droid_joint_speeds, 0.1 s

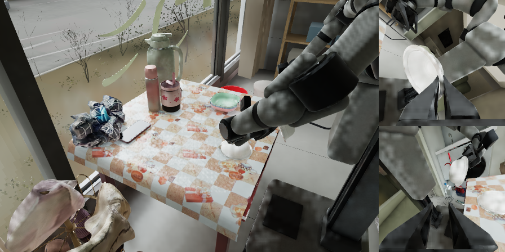R joints -49 71 -93 -92 61 -40 -87, 202 -149 191, -45 89 -8, 85 40 -33, 33. L joints -57 62 -91 -98 66 12 -94, 196 98 225, -61 -79 8, -39 38 84, 8. Camera 130 821 673, 40 -71 -58, -87 -49 0

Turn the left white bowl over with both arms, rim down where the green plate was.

[0.07, -0.01, 0.00, 0.00, 0.04, -0.05, 0.04, 0.62, 0.20, -0.02, 0.16, 0.44, 0.34, 0.21, -0.04, 0.93]
